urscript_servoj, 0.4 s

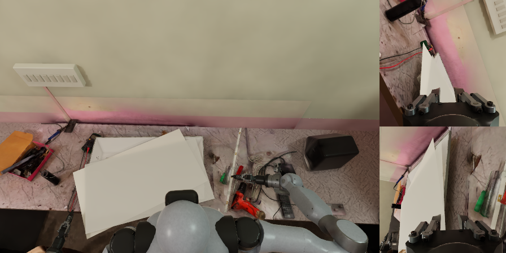R joints -153 10 89 105 110 -39 -41, 334 -269 131, 34 83 -45, 7 -50 -87, 32. L joints 137 -53 -75 -85 -109 28 57, 205 588 133, 97 -19 -13, 5 -35 94, 27. Camera -129 -27 1360, 55 -1 -83, -6 -100 -3
servoj([-2.6791, 0.1699, 1.5466, 1.8383, 1.9188, -0.6853, -0.7185]) # right
rq_move(163) # right
servoj([2.3984, -0.9187, -1.3073, -1.4858, -1.9083, 0.4815, 0.9907]) # left
rq_move(180) # left

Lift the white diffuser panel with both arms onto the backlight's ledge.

servoj([-2.7040, 0.0216, 1.5071, 1.8191, 2.1038, -0.7214, -0.6275]) # right
servoj([2.3758, -0.8949, -1.1684, -1.4157, -2.0466, 0.5091, 1.0590]) # left
rq_move(182) # left
